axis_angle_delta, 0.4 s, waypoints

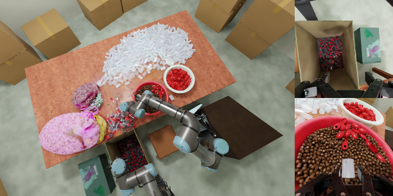R 683 -117 94, -11 -63 -77, -95 -16 28, 48. L 438 370 217, 8 19 -98, 37 91 21, 87. Camera 419 96 1349, 22 -19 -96, -66 -75 0

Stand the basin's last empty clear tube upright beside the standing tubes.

right position: -0.3 -0.5 -1.7; rotation: 0.40 0.92 0.01 1.0; gripper: 4.8
left position: 0.0 0.0 0.0; gripper: 8.8
